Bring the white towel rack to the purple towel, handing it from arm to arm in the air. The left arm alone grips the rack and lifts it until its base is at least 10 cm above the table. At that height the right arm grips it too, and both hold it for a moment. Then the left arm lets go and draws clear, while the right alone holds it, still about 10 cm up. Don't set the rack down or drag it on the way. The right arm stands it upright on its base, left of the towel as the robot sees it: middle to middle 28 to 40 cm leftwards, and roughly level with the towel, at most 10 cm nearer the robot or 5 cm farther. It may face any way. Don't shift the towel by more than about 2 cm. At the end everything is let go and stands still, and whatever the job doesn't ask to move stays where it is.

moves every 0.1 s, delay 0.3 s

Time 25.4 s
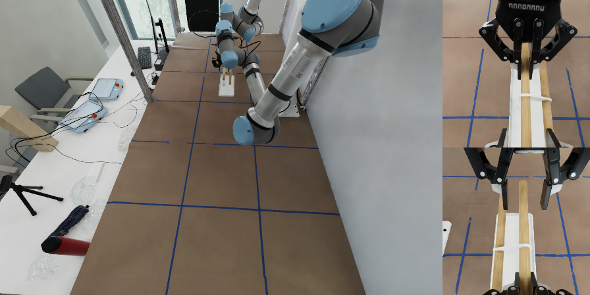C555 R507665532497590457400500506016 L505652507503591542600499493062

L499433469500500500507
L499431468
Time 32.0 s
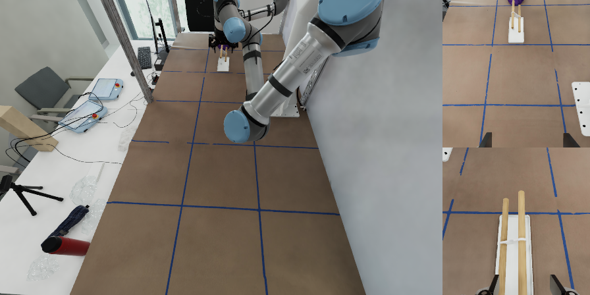C555 R504681666497591458400500506081 L504620492503591542600499493087

R501492503
R500496501
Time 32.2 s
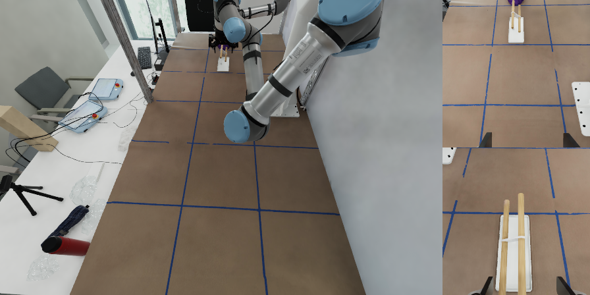C555 R504676668497591458400500506087 L504620492503591542600499493087

R500498500
hold
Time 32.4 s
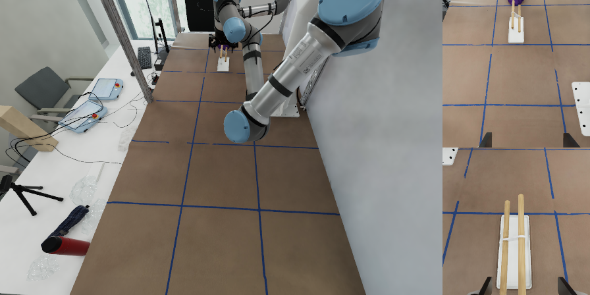C555 R504675669497591458400500506087 L504620492503591542600499493087

hold
hold
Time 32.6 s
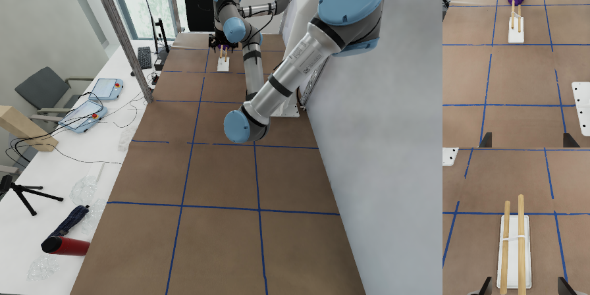C555 R504674669497591458400500506087 L504620492503591542600499493087

hold
hold
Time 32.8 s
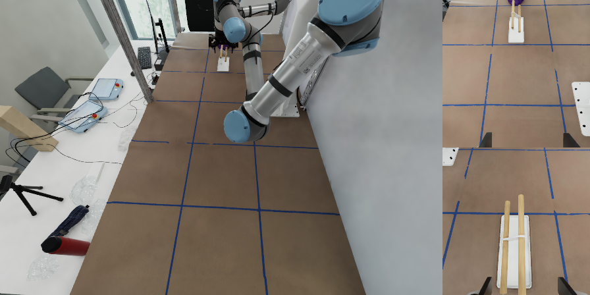C555 R504674669497591458400500506087 L504620492503591542600499493087

hold
hold
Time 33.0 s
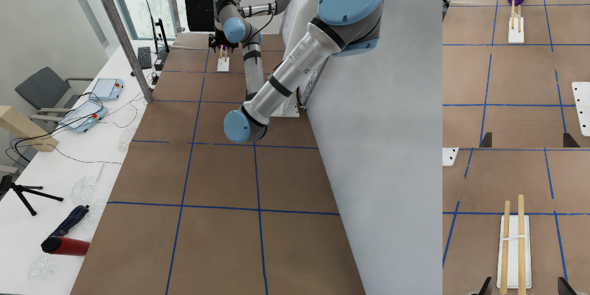C555 R504674669497591458400500506087 L504620492503591542600499493087

hold
hold
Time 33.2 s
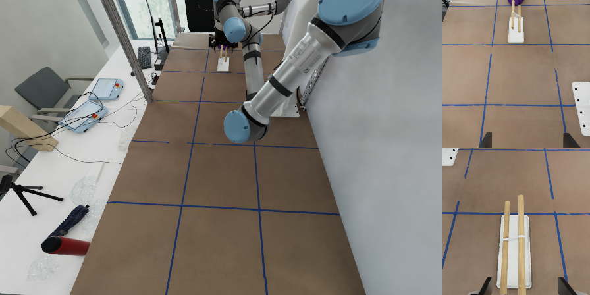C555 R504674669497591458400500506087 L504620492503591542600499493087

hold
hold
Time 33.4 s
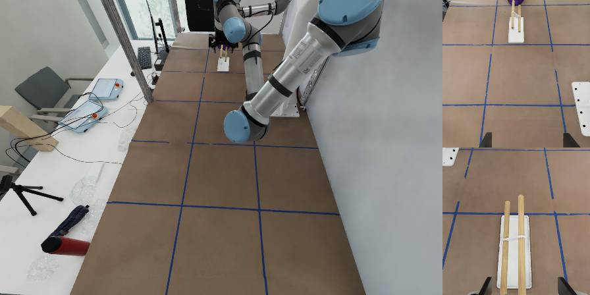C555 R504674669497591458400500506087 L504620492503591542600499493087

hold
hold
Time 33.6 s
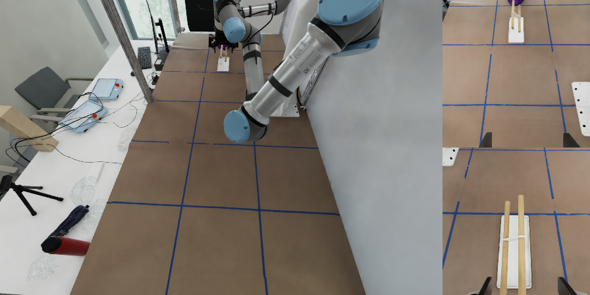C555 R504674669497591458400500506087 L504620492503591542600499493087

done
